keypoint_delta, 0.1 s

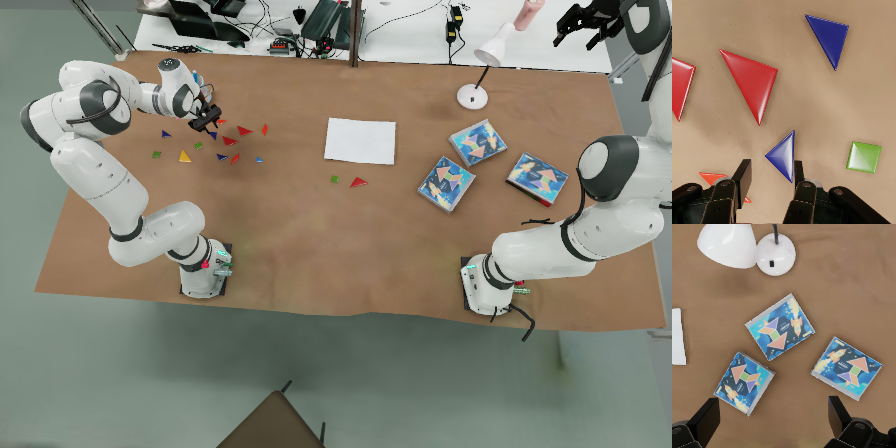R 642 655 721, -5 100 1, 100 5 -8, 87. L -542 1132 799, 0 100 0, -73 0 -68, 39. Camera 1172, 0 95 31, 100 0 0

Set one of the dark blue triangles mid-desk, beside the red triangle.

L499504499502500503496500496
